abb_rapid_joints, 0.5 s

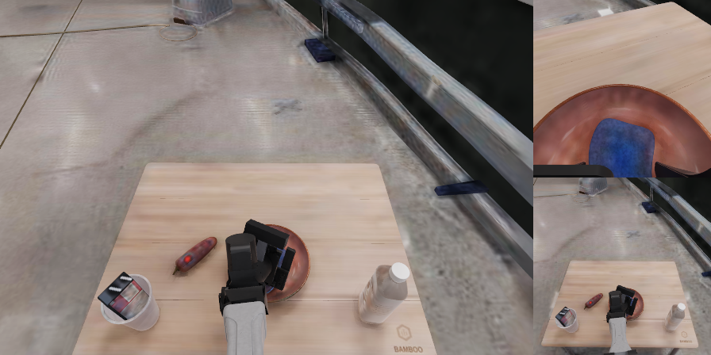R joints 5 126 89 -1 26 20, 565 -10 35, 73 -37 -57, -45 -89 0, 74. Camera 235 0 741, 66 -1 -75, -2 -100 -1
MoveAbsJ [5.1,126.4,88.6,-1.4,25.8,19.8], vmax, fine, tool0;
g_MoveTo 74.0;

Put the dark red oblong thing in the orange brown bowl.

MoveAbsJ [6.8,120.5,97.1,-17.0,26.8,21.2], vmax, fine, tool0;
